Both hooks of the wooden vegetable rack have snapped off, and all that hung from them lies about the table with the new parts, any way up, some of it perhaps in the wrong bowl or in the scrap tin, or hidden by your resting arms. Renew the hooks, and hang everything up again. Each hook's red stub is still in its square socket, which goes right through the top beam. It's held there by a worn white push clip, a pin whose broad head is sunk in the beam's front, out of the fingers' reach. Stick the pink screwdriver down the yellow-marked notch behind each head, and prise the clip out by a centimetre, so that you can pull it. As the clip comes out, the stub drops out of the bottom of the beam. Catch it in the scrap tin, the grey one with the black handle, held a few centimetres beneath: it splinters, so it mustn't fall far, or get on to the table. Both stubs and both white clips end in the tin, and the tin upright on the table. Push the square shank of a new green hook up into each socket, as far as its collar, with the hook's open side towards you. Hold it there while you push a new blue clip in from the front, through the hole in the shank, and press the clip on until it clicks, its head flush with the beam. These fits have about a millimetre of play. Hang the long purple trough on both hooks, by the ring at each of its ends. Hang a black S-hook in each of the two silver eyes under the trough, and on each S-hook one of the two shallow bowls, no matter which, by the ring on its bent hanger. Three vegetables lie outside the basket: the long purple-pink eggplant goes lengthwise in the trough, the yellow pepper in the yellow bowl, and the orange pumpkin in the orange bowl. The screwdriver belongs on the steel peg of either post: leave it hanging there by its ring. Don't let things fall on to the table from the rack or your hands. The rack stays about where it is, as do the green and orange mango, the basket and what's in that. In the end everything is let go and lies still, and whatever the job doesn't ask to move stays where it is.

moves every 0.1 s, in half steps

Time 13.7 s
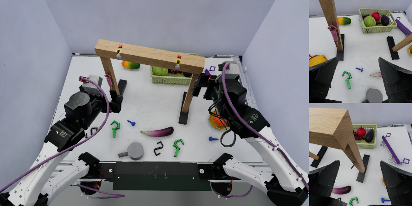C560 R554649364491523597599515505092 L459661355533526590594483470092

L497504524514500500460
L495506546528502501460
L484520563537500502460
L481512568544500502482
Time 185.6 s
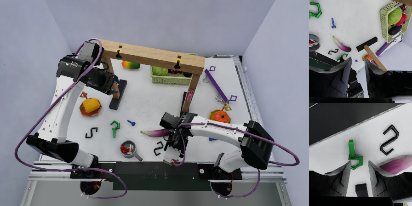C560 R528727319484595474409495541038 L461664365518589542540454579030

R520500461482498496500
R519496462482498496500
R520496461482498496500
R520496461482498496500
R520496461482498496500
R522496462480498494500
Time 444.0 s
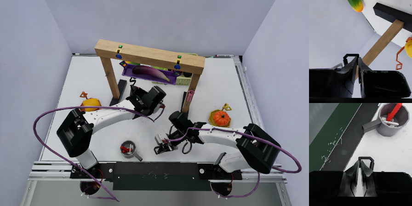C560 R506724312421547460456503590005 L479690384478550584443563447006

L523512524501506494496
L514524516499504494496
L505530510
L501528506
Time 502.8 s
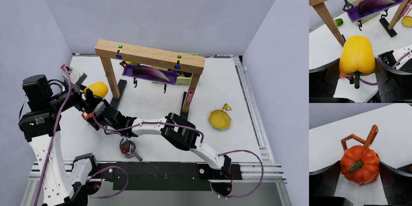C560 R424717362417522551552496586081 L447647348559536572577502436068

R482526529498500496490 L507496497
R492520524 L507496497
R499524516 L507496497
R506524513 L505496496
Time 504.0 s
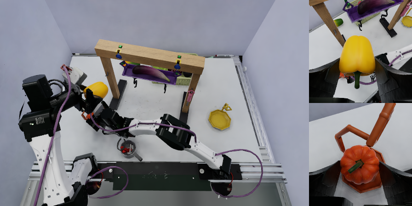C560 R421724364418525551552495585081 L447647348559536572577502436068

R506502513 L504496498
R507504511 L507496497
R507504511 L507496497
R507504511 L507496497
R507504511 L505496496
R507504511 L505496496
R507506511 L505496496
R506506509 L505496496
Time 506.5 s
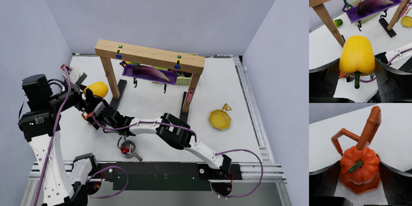C560 R422724366417523551552496585081 L448647348560536572576501436068

R506510499
R503506499
hold
hold
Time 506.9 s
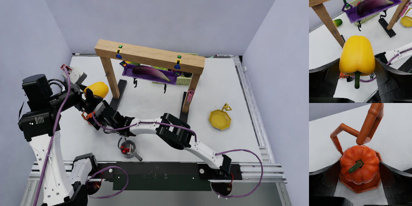C560 R422725365418524551552496585081 L448647348560536572576501435068

hold
R502500501500500500514
R500500500500500500512
R500500500500500500512
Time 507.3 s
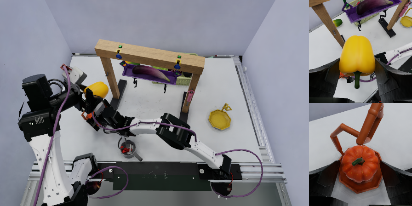C560 R422725365418524551552496585091 L448647348560536572576501435068

R502500501
hold
hold
hold
R516482486501500503500
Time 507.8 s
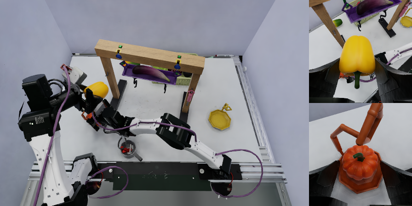C560 R422725365418524551552496585092 L448647348560536572576501435068

R527464472503500507500
R546460460500500504500
R550440454500500504500
R565444460497498493500
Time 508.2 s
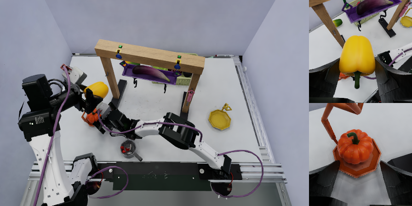C560 R431727362419527551552496585092 L448647348560536572576501435068

R571446466496498488500
R559450473497496486500
R565446479496496483500
R571448481496496481500
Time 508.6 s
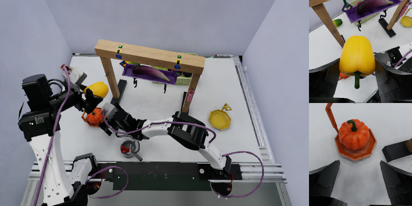C560 R441724358420534549551495586092 L448647348560536572576501435068

R591454484494496475500
R576456491497496479500
R578454492497496479500
R581458487497496479500
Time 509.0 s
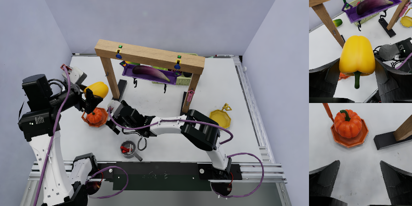C560 R452719357423543548550493586092 L448647348560536572576501435068

R594466481494496475500
R579466483497496479500
R579460483497496479500
R583464481495494478500
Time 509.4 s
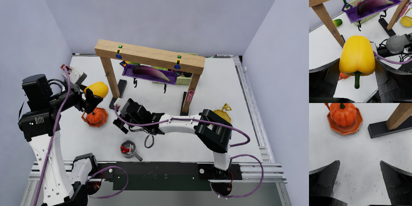C560 R463715356427550547549491587092 L448647348560536572576501435068

R598470476493494474500
R584472479494496480500
R585470478494496480500
R588474473495494478500
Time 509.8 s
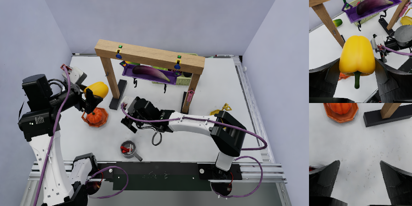C560 R474711354431557545548490587092 L448647348560536572576501435068

R602476469493494474500
R587478474494494480500
R587476474494494480500
R591480472492494479500
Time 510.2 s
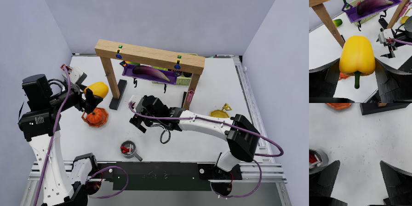C560 R486707352435563543547489588092 L448647348560536572576501435068

R603482468492492476500
R589484471492494479500
R589482471492492479500
R591486467493492477500
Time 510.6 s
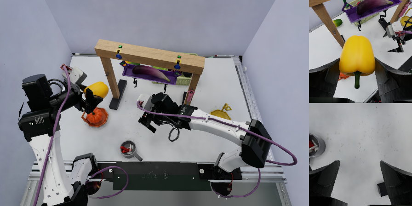C560 R497703351439568540545488588092 L448647348560536572576501435068

R604488466490492475500
R590488469492494479500
R592488470492494479500
R595492470492492479500
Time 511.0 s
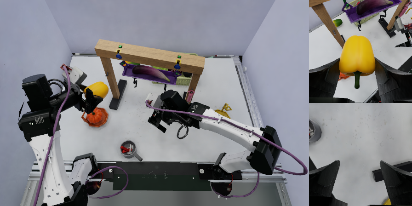C560 R509700349443573539544487589092 L448647348560536572576501435068

R606492467492492476500
R588492468492492479500
R590492466492492479500
R591494467490490478500
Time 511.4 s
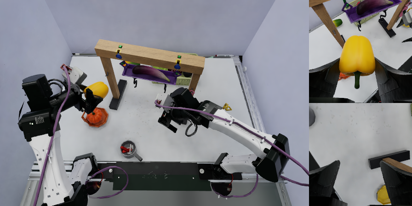C560 R521698348448577537543485589092 L448647348560536572576501435068

R605492472490492475500
R586488471493492481500
R583484469493492481500
R584480468493490481500
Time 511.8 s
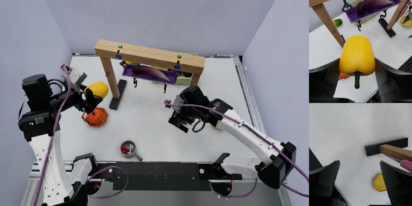C560 R533697347455582535542484589092 L448647348560536572576501435068

R596478471491492480500
R576476472493492484500
R576474470493490484500
R578474469492488483500
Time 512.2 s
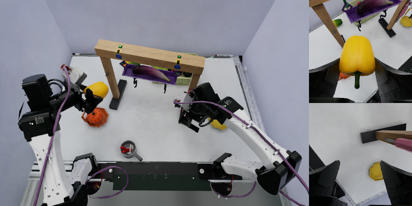C560 R545695346461586534541483589092 L448647348560536572576501435068

R593472469493490481500
R576474472493492484500
R573472470492490483500
R573470475490490482500
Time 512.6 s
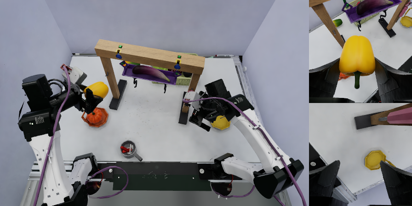C560 R557692346468588534541481589092 L448647348560536572576501435068

R585466480488492481500
R569476480489492484500
R564480488486490484500
R561480496485490483500
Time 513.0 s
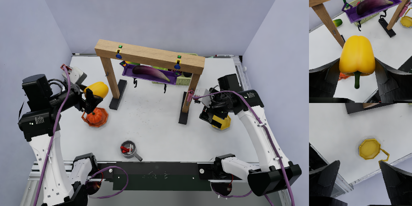C560 R569688348476591533542479588092 L448647348560536572576501435068

R572472510484494480500
R561476505486494484500
R559480508485494483500
R561484512483496482500
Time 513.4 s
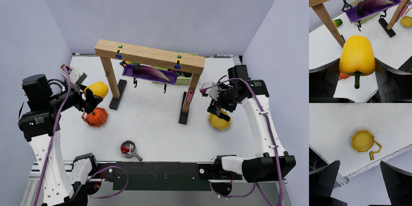C560 R579685354482593531542479588092 L448647348560536571576501435068

R571482526482500479500
R558488517483498482500
R557494519479498480500
R556498521478500479500
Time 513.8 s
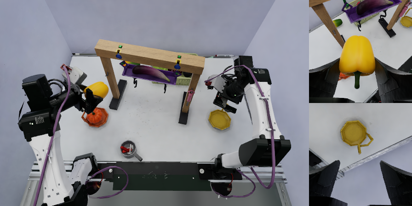C560 R588685362490596527543480588092 L448647348560536571576501435068

R564500533476502478500
R553502521478502482500
R542512524475502480500
R532516527472504477500
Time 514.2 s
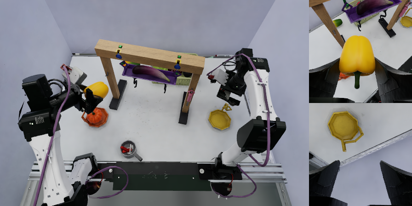C560 R596687371499598520544483588092 L448647348560536571576501435068

R530524542469506474500
R523520524472504480500
R502528515473504476500
R487528513473504471500
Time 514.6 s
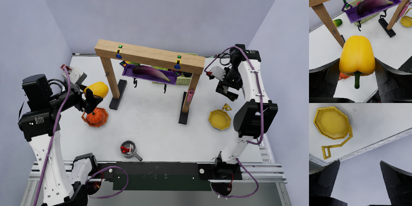C560 R600694380509599510545487588092 L448647348560536571576501435068

R480528521474504470500
R474548515468504464500
R478554501468504461500
R484534488475502465500
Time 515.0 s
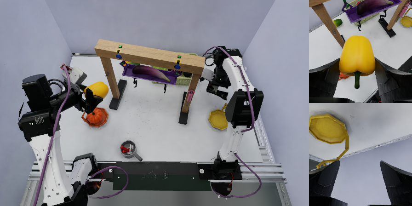C560 R595704386522597498544491590092 L448647348560536571576501435068

R490524475477500465500
R498518466477500465500
R501522461477498465500
R502520463478498472500
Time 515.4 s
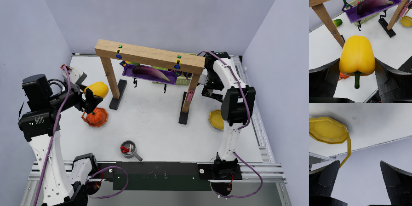C560 R594709385534594493542492590092 L448647348560536571576501435068

R503514462477498476500
R506502464481498481500
R508500460481496481500
R505502458480496483500
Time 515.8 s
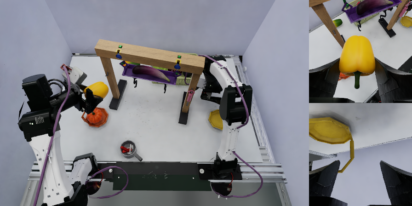C560 R594713383539591488542493590092 L448647348560536571576501435068

R503500462480494483500
R502496463482494484500
R502494463481494486500
R502492466482494487500
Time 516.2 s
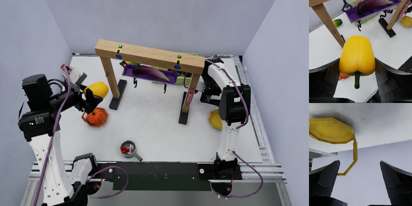C560 R594715380542589486541495591092 L448647348560536571576501435068

R502488471486496489500
R503484473486496489500
R502482475488496490500
R502482475488496490500
R502482475486496492500
R502482475486496492500
R502482475486496492500
R502482475486496492500
R502482475486496492500
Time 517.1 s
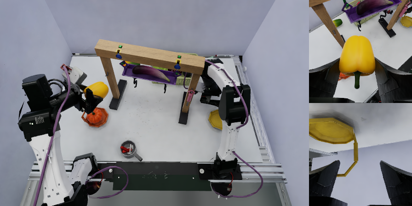C560 R595715380543589485541495591092 L448647348560536571576501435068

R502482475486496492500
R500484477488496493500
R503488480490498494500
R503490483490500496500
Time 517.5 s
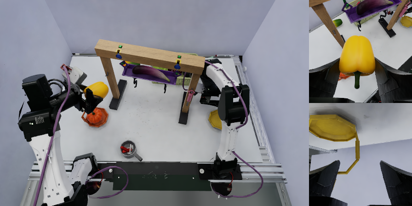C560 R594714379546587484539496592092 L448647348560536571576501435068

R505492484492500497500
R504492486492500497500
R504492486492500497500
R504492486492500497500
R504492486494500499500
R503494488494500499500
R503494488494500499500
R503494488494500499500
R503494488494500499500
R503494488494500499500
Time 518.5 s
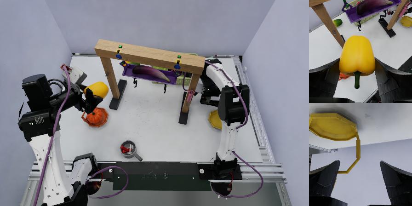C560 R594714378546587483539497592092 L448647348560536571576501435068

R503494488494500499500
R504494490
R501496494
R502496497
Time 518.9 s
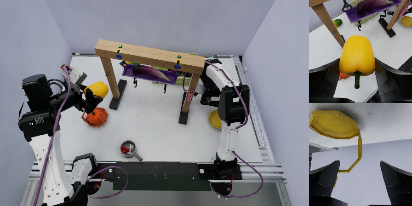C560 R594714377546587481539499592092 L448647348560536571576501435068

R502496497
hold
hold
R501498498500500500460
R501498498498500499460
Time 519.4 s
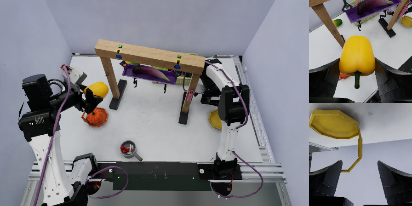C560 R595713377546587481539499592067 L448647348560536571576501435068

R501498498500500500460
R501498498500500500477
R500498500500500500482
R500498500500500500493
